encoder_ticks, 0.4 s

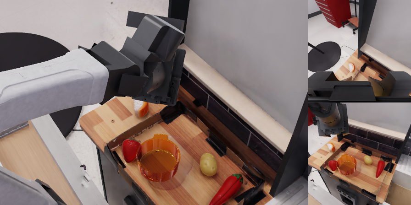R joints 6 69 48 -24 -23 -21, 305 86 127, 61 46 -65, 60 -80 0, 52. Camera -57 -381 784, 40 52 -76, 79 -61 0
2121,2828,2590,1775,1789,1807,52

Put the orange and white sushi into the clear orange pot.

2136,2883,2531,1838,1698,1702,53
